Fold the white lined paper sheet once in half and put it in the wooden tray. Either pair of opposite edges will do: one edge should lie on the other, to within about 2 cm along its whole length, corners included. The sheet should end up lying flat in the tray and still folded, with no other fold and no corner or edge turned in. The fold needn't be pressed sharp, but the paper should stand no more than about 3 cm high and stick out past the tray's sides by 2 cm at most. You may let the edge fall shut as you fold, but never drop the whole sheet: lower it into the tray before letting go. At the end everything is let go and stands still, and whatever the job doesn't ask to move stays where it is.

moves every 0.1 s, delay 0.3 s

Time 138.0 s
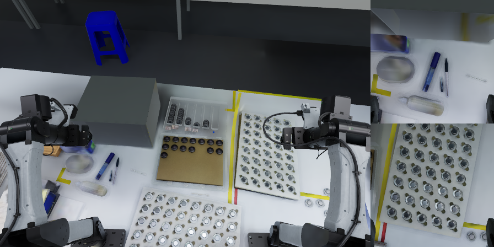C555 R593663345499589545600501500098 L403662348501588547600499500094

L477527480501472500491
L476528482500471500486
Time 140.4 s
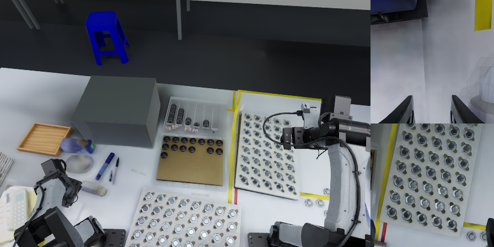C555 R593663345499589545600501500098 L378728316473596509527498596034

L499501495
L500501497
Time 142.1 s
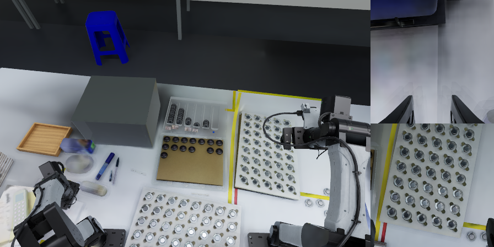C555 R593663345499589545600501500098 L375730313472596505522502597033

L499508506
L499508507
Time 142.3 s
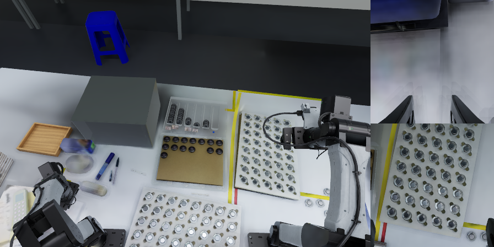C555 R593663345499589545600501500098 L374731313472596505522502597033

L499507507
L499507507
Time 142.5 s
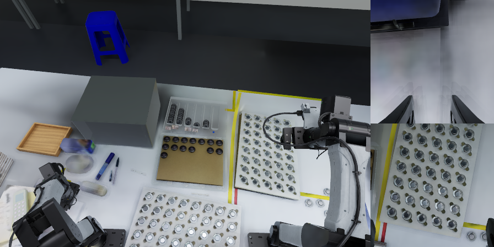C555 R593663345499589545600501500098 L374733313472596505523502597033

L499508507
L499507506
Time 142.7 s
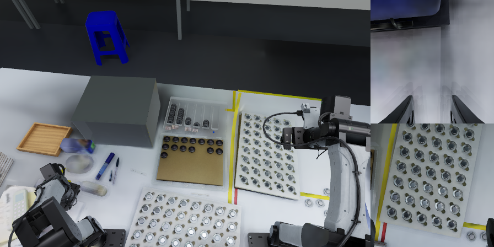C555 R593663345499589545600501500098 L374734313472596505523502597033

L499508506
L500500500500500500500
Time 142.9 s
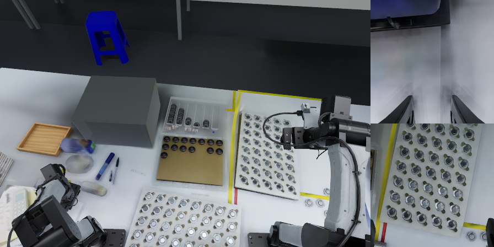C555 R593663345499589545600501500098 L374735313471596505523502597033

hold
hold
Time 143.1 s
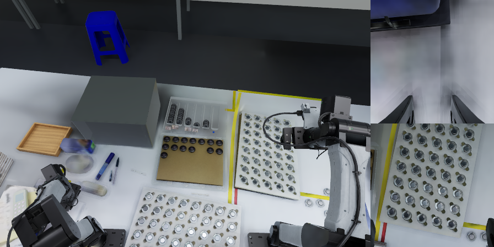C555 R593663345499589545600501500098 L374736313471596505523502597033

hold
L500500500500500500466
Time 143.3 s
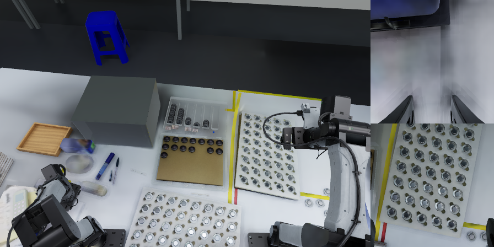C555 R593663345499589545600501500098 L374736313471596505523502597033

L500500500500500500466
L502501501501501499485
L503502499499501498492
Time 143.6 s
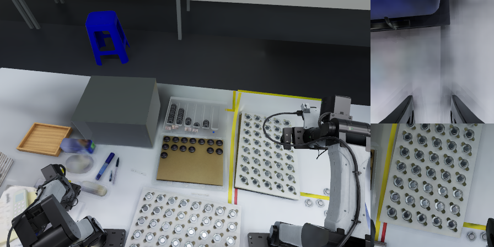C555 R593663345499589545600501500098 L374735313471595505523502597024

L503502500500501498492
L502502500500500499492
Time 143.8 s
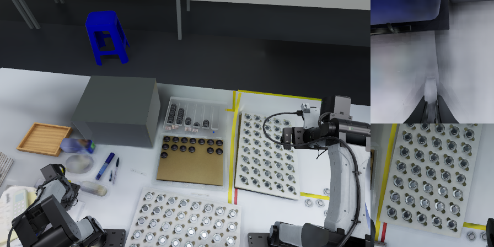C555 R593663345499589545600501500098 L373735313470595505522502597008

L502501501
L502501501
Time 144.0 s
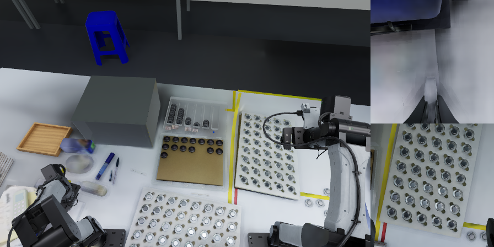C555 R593663345499589545600501500098 L373735313470595505522502597008

L502501500
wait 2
L501491501507501498492
L501480502514500496492
L501470503521501495492
L500463505524502496492
L502458508525504496492
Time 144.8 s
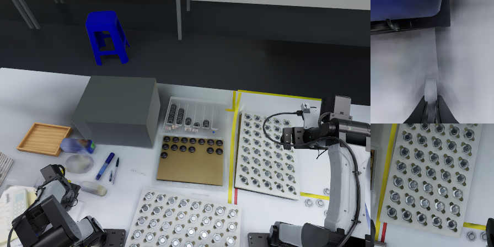C555 R593663345499589545600501500098 L374735313472596507522499598008

L503452511526505495492
L501439515527506496492
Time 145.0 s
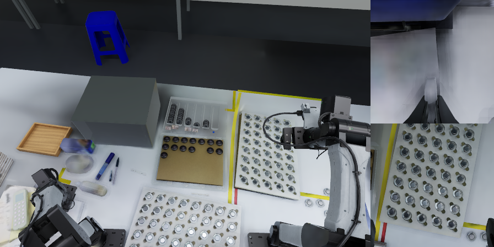C555 R593663345499589545600501500098 L373730312474595517518488598008

L500430517528506497492
L503425520525506498492
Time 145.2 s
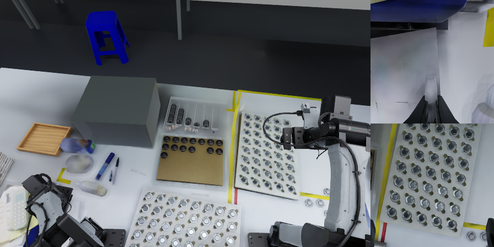C555 R593663345499589545600501500098 L374726311477593527516476596008

L506423522522506498492
L505424527518506499492
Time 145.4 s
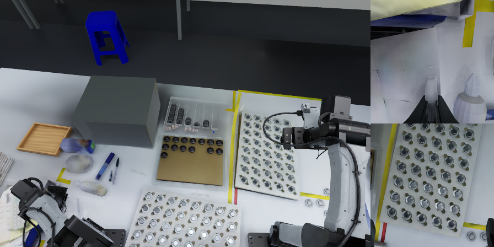C555 R593663345499589545600501500098 L373718312479590539514464592008

L501425528515504499492
L486442537511501499492
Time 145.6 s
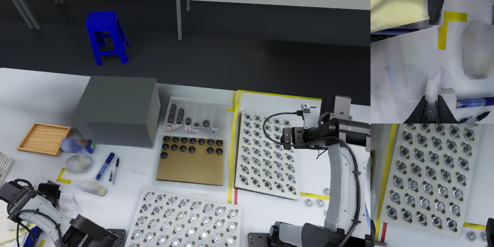C555 R593663345499589545600501500098 L373707314481585549514453587008

L474458545508500499492
L460479550505498499492
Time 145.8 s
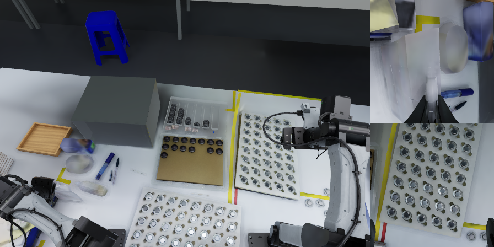C555 R593663345499589545600501500098 L373695318482580557517446582008

L448487552505496502492
L440488552505495506492
